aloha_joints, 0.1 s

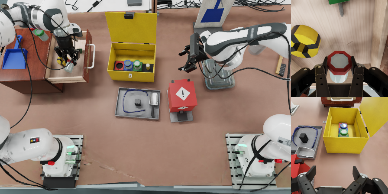R joints -41 31 76 -138 44 170 -102, 455 -149 171, 7 70 -71, 99 -10 0, 88. L joints 13 20 -23 -111 9 100 -3, 473 468 174, -44 11 -89, -21 -98 -2, 46. Camera -39 5 1038, 32 4 -95, -1 -100 -5
[0.232, 0.342, -0.397, -1.941, 0.158, 1.751, -0.056, 0.52, -0.715, 0.534, 1.325, -2.415, 0.769, 2.970, -1.773, 1.00]

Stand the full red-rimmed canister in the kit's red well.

[0.276, 0.176, -0.408, -1.993, 0.070, 1.730, 0.085, 0.07, -0.715, 0.534, 1.325, -2.415, 0.769, 2.970, -1.773, 0.99]
